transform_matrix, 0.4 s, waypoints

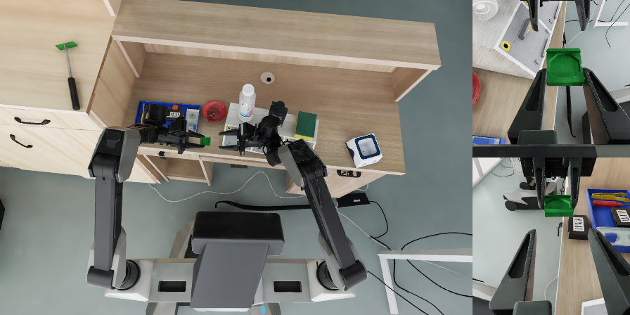R 426 29 139, -3 100 -3, 100 3 1, 45. L 423 101 138, 1 -93 -36, -100 -1 0, 30. Camera 54 -10 1018, 33 -1 -94, 0 -100 1
right matrix: -0.011 1.000 -0.028 0.426 0.029 0.028 0.999 0.029 1.000 0.010 -0.029 0.139; gripper: 0.045
left matrix: 0.010 -1.000 0.012 0.423 -0.363 -0.015 -0.932 0.101 0.932 0.005 -0.363 0.138; gripper: 0.030

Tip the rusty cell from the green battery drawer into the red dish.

right matrix: -0.005 0.999 -0.034 0.423 0.030 0.034 0.999 0.065 1.000 0.004 -0.030 0.134
left gripper: 0.000
